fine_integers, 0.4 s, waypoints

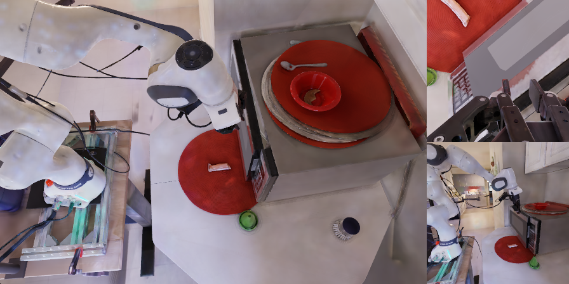R 558 51 327, 32 11 -94, 55 79 28, 29. Camera 459 -368 1028, 3 46 -89, 100 -8 -1
55821,5106,32746,8873,27086,3038,2854

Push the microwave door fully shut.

54879,4540,27417,8777,26757,1861,2834
